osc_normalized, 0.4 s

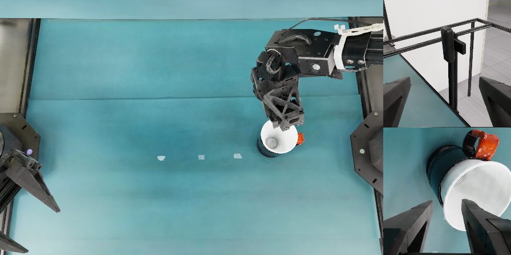R 68 -176 99, -32 -14 -94, -88 -31 35, 24. L -163 234 294, -57 -82 -3, -82 57 -1, 65. Camera -160 -2 810, 28 1 -96, 0 -100 -1

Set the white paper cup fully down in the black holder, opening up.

[0.051, 0.022, 0.156, -0.007, 0.006, 0.004, 0.09, 0.000, 0.000, 0.000, 0.000, 0.000, 0.000, -1.00]
